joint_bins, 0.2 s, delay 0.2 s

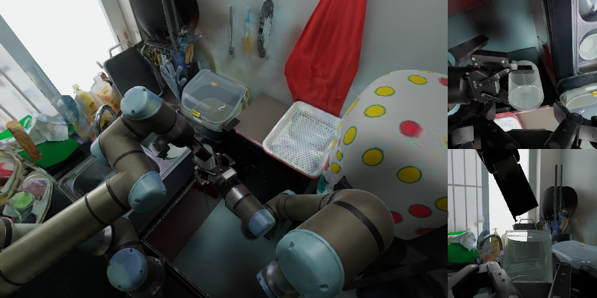R joints 118 -91 153 -242 -85 181, 317 43 508, 84 54 -1, 54 -84 0, 66. L joints 30 -119 108 -105 -89 -2, 307 42 577, 23 -35 -91, 84 54 0, 87. Camera -156 -14 1229, 57 -2 -82, -7 -100 -3

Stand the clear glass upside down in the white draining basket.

128 128 128 128 128 128 77 128 127 135 122 128 128 243
